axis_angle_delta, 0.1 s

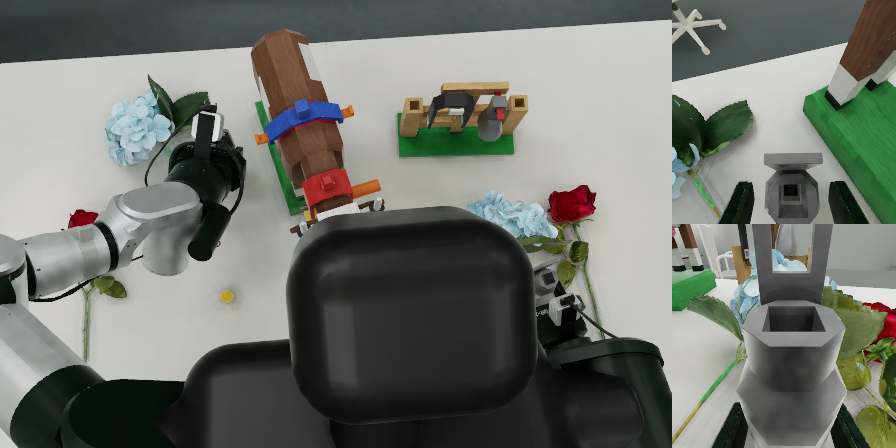R 181 -324 32, 94 22 -26, 22 -97 0, 56. L 438 190 112, 68 -19 -71, -27 -96 0, 51. Camera 60 26 1192, 22 -2 -98, -8 -100 0

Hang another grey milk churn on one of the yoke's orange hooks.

right position: 0.0 0.0 0.0; rotation: 0.22 -0.97 -0.01 0.1; gripper: 5.7
left position: 0.2 -0.1 0.0; rotation: -0.37 -0.78 -0.49 0.2
